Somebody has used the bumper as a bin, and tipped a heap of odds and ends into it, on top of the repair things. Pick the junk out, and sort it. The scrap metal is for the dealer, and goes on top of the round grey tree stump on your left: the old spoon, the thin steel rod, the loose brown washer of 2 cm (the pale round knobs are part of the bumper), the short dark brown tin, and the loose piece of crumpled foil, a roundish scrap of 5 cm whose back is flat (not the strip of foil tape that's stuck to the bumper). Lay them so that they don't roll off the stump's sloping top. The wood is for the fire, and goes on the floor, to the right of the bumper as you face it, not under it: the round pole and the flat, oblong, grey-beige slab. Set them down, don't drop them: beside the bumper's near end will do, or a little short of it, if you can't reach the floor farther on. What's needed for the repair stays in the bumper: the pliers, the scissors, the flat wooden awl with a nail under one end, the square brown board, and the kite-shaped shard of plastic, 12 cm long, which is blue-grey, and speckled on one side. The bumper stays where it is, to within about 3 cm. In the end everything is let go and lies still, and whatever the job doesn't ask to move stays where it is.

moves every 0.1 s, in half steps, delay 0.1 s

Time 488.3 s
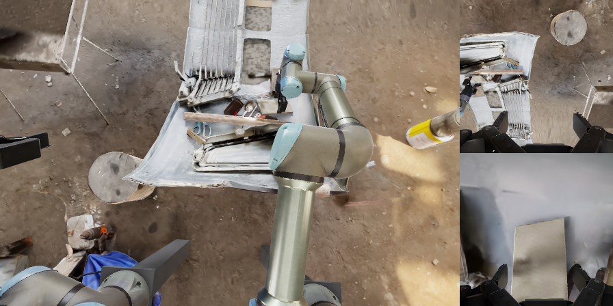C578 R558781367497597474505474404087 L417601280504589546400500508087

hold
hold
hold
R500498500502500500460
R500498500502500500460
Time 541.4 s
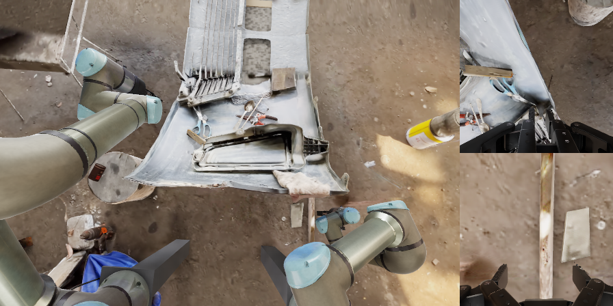C578 R646882241500600500400500506087 L437723352531595507417523551017

L588434523
L567450518500502496500
L552460514
L525478507
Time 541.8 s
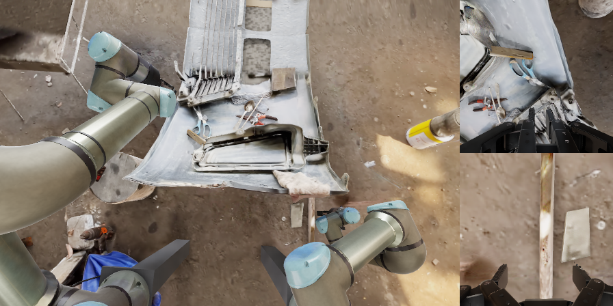C578 R646882241500600500400500506087 L450714355533594507418525551017

L511488505
L500496502
L500496502
L500496502
hold
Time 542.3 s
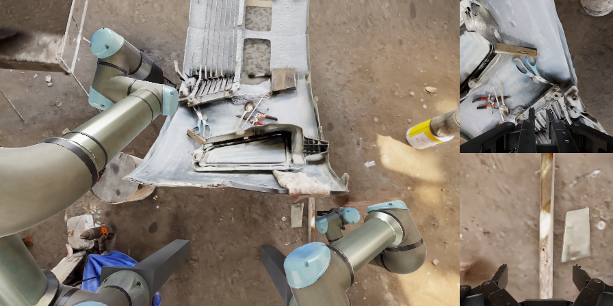C578 R646882241500600500400500506087 L451713356534594507418525552017

hold
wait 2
L513512508498500502500
L554544526493500511500
L612594543489500522500
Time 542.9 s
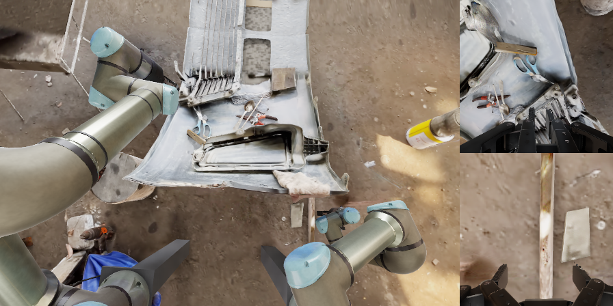C578 R646882241500600500400500506087 L454714358532595506418525551017

L669638548486500534500
L704668539487500542500
L724680519492500547500
L721682493498502547500
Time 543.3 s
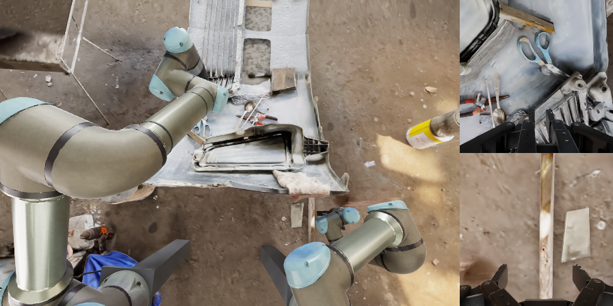C578 R646882241500600500400500506087 L489742366508600499414508550017

L698664471503502542500
L657632464506504533500
L599588470505502522500
L542542483501502510500
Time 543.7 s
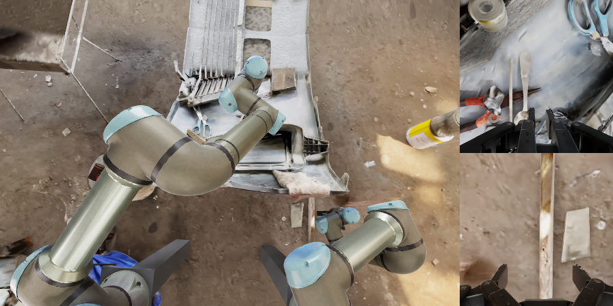C578 R646882241500600500400500506087 L520766361486599502415487551017

L507514493
L498506496
L498506498
L498506498
L498504498
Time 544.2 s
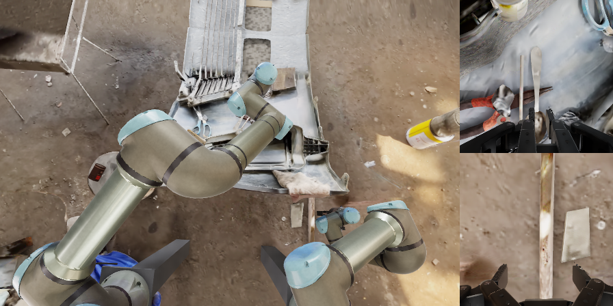C578 R646882241500600500400500506087 L521767360485599502415486551017

hold
hold
L493504489496498499500
L485508480492498497500
L483508474487498496500
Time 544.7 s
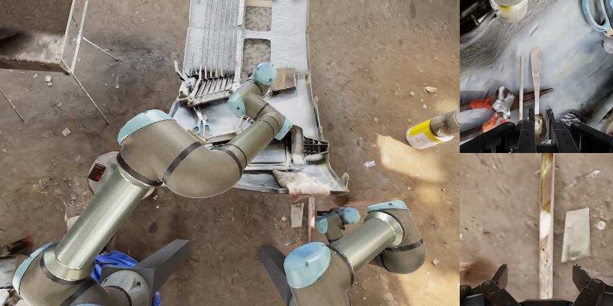C578 R646882241500600500400500506087 L519769358486599499415488551017

L485502478487500494505
L485502478487498494505
L485502480489498493505
L488502481491498495500
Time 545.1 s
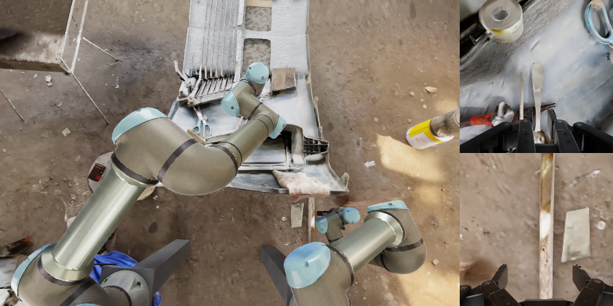C578 R646882241500600500400500506087 L516771354489599491414495551023

L492500487494500497500
L495504491
L495506495498500498500
L495510495498500498500
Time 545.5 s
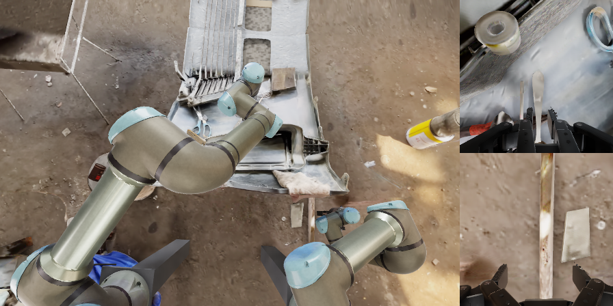C578 R646882241500600500400500506087 L515772351491599488414498551023

L495512495
L497514494
L500512496
L500512498
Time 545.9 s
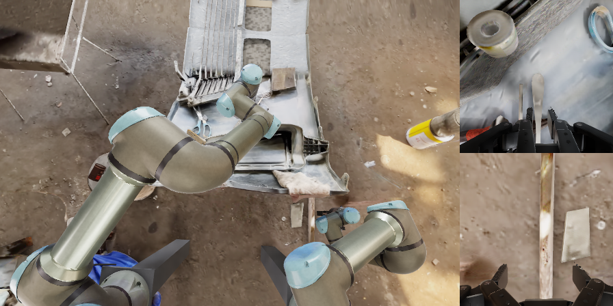C578 R646882241500600500400500506087 L514774351491599487414499551023

L500512498
L500510498
L502508500
L502508500
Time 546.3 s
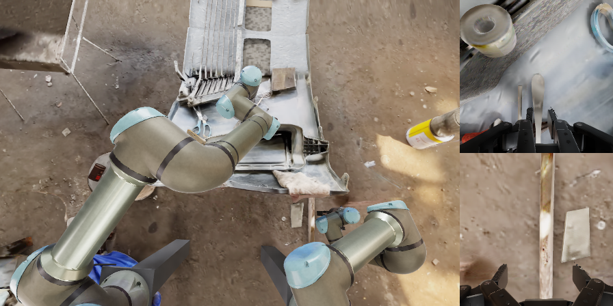C578 R646882241500600500400500506087 L514776350491599487414499551023

L502506500
L502504500
hold
L502504500
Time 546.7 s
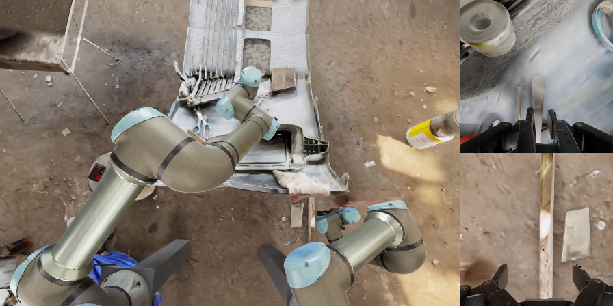C578 R646882241500600500400500506087 L514777350491599487414499551023

L502506498
L502506498
L502506500
L502506500
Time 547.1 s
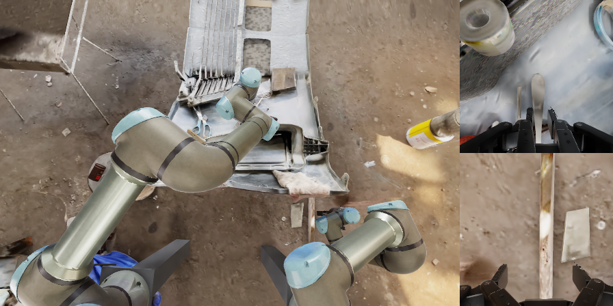C578 R646882241500600500400500506087 L513778350491599487414499551023

L502506500
L502504500
hold
L502504500
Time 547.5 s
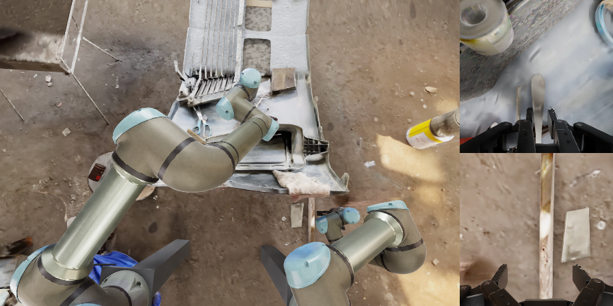C578 R646882241500600500400500506087 L513779350491599487414499551023

L502506498
L502504498
hold
hold
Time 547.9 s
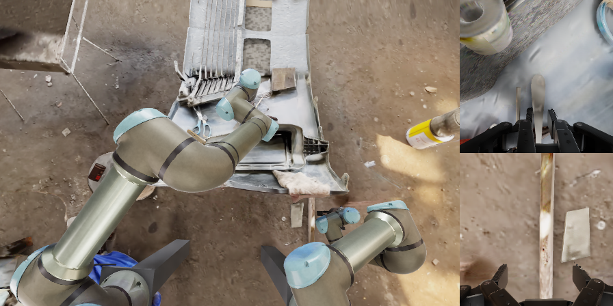C578 R646882241500600500400500506087 L513779350491599487414499551023

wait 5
L500500502500500498478
L500500502500500498478
L500500502500500500479
L498500500500500500487
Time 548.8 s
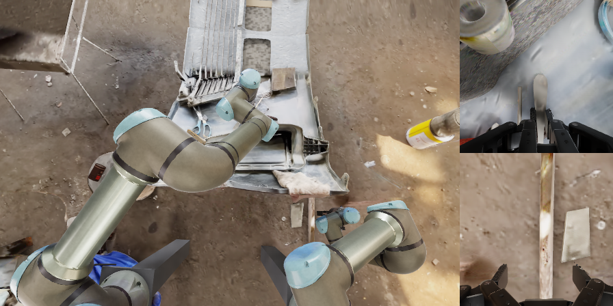C578 R646882241500600500400500506087 L514779350492599487414500551014

L498500500500500500487
L500500500500500500487
hold
hold
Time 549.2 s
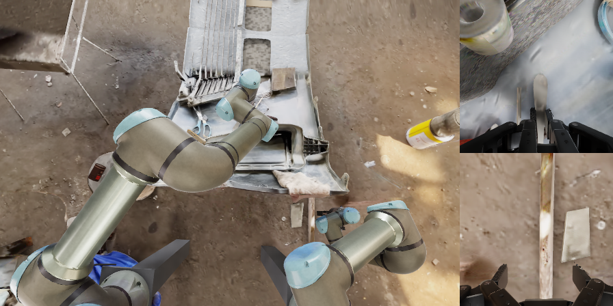C578 R646882241500600500400500506087 L513779350491599487414499551014

hold
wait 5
L502482502
L502466502
L500442504
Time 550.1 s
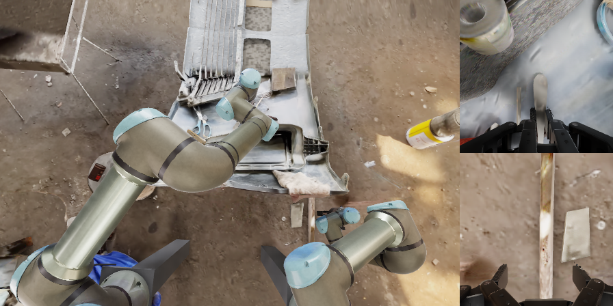C578 R646882241500600500400500506087 L514777350491599487414499551014

L500434504
L487414508500500498490
L473402511
L442402517503498490490
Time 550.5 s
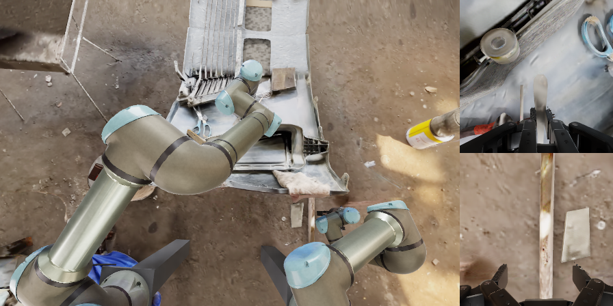C578 R646882241500600500400500506087 L512762351492599487414500551014

L424414521508496485490
L404424524510496481490
L406424526510498481490
L402428526508498481490
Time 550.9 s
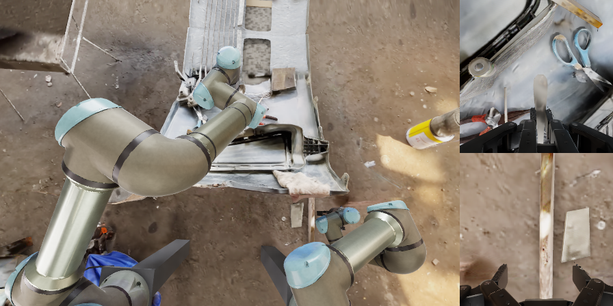C578 R646882241500600500400500506087 L497748356503600492413507550014

L404428526508498481490
L404430524508496483490
L404428524508496483490
L402428524508496483490
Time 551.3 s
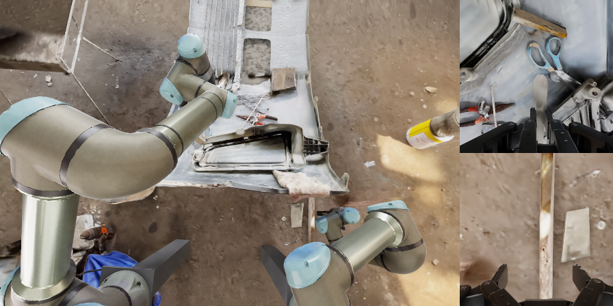C578 R646882241500600500400500506087 L479735360514599497414514548014

L402428524508498481490
L402428524510498481490
L404428524510498481490
L412434523508496483490
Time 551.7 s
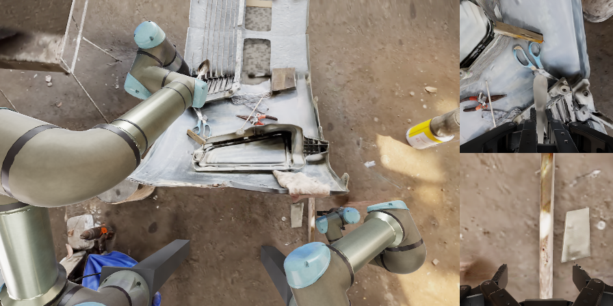C578 R646882241500600500400500506087 L462722365526597503415521548014

L420440520506498485490
L439456514505498489490
L453464512505498491490
L477482507
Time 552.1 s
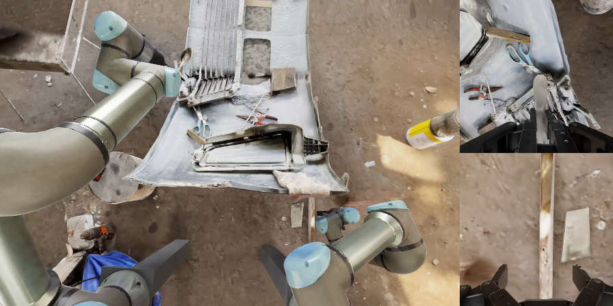C578 R646882241500600500400500506087 L450713368533594507416526548014

L488490503
L500498498
hold
L482520500
L428576503501498506490
